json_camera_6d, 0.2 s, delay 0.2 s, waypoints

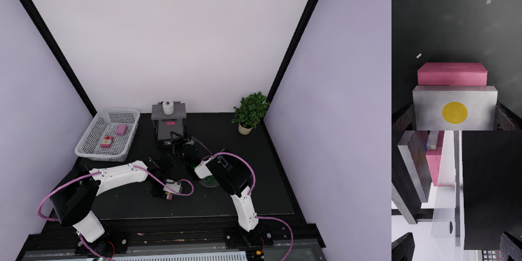R -123 36 888, -53 -65 54, -2 65 76, 63. L -144 300 812, 17 67 72, -20 74 -64, 53. Camera 847, 2 -65 -76
{"right": {"position": [-0.123, 0.036, 0.888], "rotation": [0.845, -0.390, 0.365, -0.025, 0.653, 0.757], "gripper": 0.063}, "left": {"position": [-0.144, 0.300, 0.812], "rotation": [0.965, 0.035, -0.260, -0.201, 0.738, -0.644], "gripper": 0.053}}

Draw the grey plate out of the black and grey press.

{"right": {"position": [-0.123, 0.036, 0.887], "rotation": [0.843, -0.390, 0.371, -0.028, 0.656, 0.754], "gripper": 0.064}, "left": {"position": [-0.146, 0.305, 0.815], "rotation": [0.965, 0.036, -0.258, -0.202, 0.730, -0.653], "gripper": 0.047}}
